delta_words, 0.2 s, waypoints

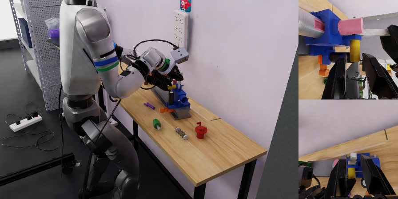R 119 420 944, 64 62 46, 33 32 -89, 22. L 79 468 953, 75 31 -59, 12 -93 -34, 25. Camera 585, 0 48 88, 100 0 0

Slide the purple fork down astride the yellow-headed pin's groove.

R right 0 open 1 L left 2 near 1 tipaway 0 open 1
